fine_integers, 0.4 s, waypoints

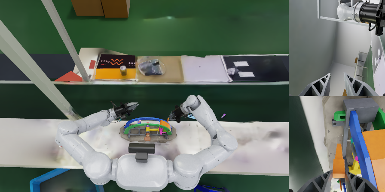R 407 -172 157, -14 61 -78, -99 -1 17, 13. L 456 63 293, 34 -91 26, -9 -30 -95, 17. Camera -124 -32 1317, 53 4 -85, 3 -100 -2
40715,-17192,15736,-18467,19455,8054,1325,45553,6350,29318,-4975,17708,-23863,1674

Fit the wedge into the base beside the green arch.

40500,-17944,14799,-18872,19817,7691,0,45547,6356,29325,-4987,17704,-23855,1676
